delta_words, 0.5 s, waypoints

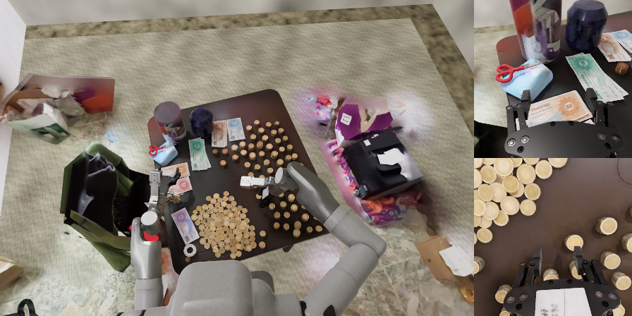R 91 1179 431, -34 94 5, 14 0 99, 41. L -298 1128 540, 8 24 97, 100 0 -8, 70. Camera 1238, -1 88 47, 100 1 0

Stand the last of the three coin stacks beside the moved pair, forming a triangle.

R left 2 down 5 away 28 open 1
